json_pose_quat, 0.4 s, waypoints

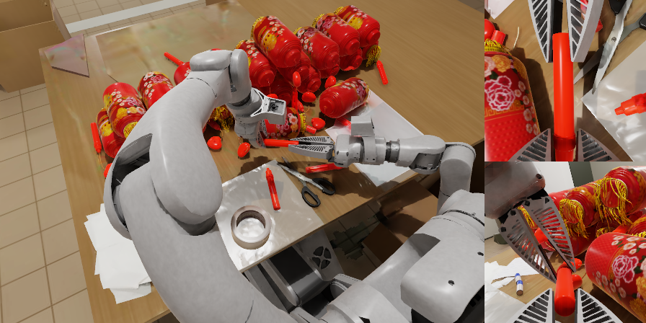R 410 -137 91, 74 64 -21, 58 -77 -27, 21. L 479 -74 85, 4 -36 -93, -66 69 -29, 23. Camera 55 287 749, 48 -33 -81, -56 -83 0
{"right": {"position": [0.410, -0.137, 0.091], "rotation": [0.299, -0.760, -0.166, -0.553], "gripper": 0.021}, "left": {"position": [0.479, -0.074, 0.085], "rotation": [0.046, 0.350, -0.919, 0.176], "gripper": 0.023}}

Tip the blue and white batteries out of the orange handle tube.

{"right": {"position": [0.411, -0.138, 0.092], "rotation": [0.300, -0.760, -0.162, -0.553], "gripper": 0.032}, "left": {"position": [0.477, -0.075, 0.085], "rotation": [0.049, 0.349, -0.919, 0.178], "gripper": 0.000}}
